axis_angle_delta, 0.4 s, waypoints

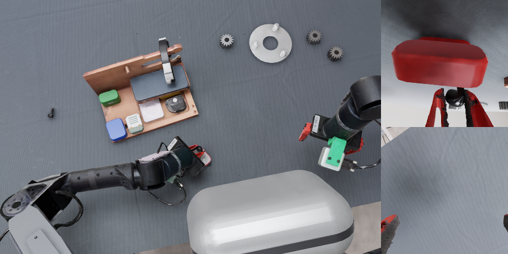R 256 -263 204, -16 9 -98, 52 86 0, 98. L 334 24 57, 27 -56 -78, 86 50 -6, 17. Camera 165 84 1024, 24 -5 -97, -21 -98 0

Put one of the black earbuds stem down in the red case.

right position: 0.0 0.0 0.0; gripper: 9.9
left position: -0.2 -0.1 -1.0; rotation: -0.54 0.76 -0.35 0.4; gripper: 0.0
